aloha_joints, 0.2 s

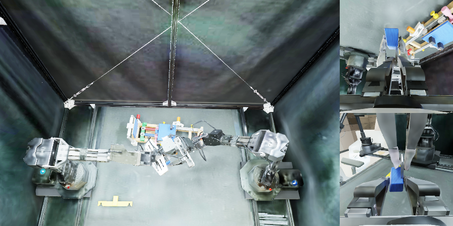R joints -28 14 34 113 64 -139, 46 14 176, -48 87 -12, 88 48 -6, 22. L joints 1 -1 14 20 44 -40, 59 12 215, 25 -55 -80, 87 48 -6, 4. Camera -215 28 1236, 44 -2 -90, 1 -100 3
[0.023, -0.020, 0.249, 0.357, 0.768, -0.695, 0.06, -0.493, 0.250, 0.597, 1.970, 1.111, -2.427, 0.37]

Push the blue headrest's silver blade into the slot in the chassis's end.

[0.024, -0.019, 0.251, 0.355, 0.768, -0.696, 0.00, -0.493, 0.250, 0.597, 1.972, 1.111, -2.427, 0.59]
